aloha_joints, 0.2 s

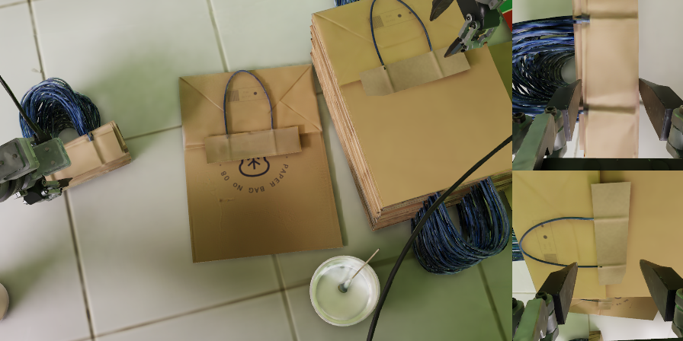R joints -9 55 -20 61 157 1 88, 564 -270 263, -4 17 -98, -97 -25 -1, 56. L joints 18 -31 61 -82 -29 16 15, 451 289 89, 35 -26 -90, -89 -39 -23, 48. Camera 121 1 1194, 27 -1 -96, -4 -100 0
[0.311, -0.538, 1.071, -1.424, -0.507, 0.282, 0.265, 0.48, -0.163, 0.952, -0.341, 1.069, 2.733, 0.011, 1.528, 0.56]

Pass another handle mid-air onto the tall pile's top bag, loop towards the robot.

[0.311, -0.538, 1.071, -1.424, -0.507, 0.282, 0.265, 0.39, -0.163, 0.952, -0.341, 1.069, 2.733, 0.011, 1.528, 0.56]
